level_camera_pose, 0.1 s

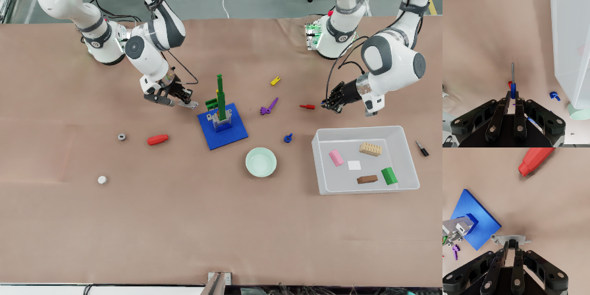R -183 957 574, 29 96 5, -89 25 38, 17. L 380 938 530, -43 89 17, -33 2 -94, 12. Camera 1022, -3 94 35, 100 4 0
R454739393529596505411525538017 L595735383457589517467502406012

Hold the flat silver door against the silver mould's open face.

R459735393527596491407529524000 L580728382442579520471502404000
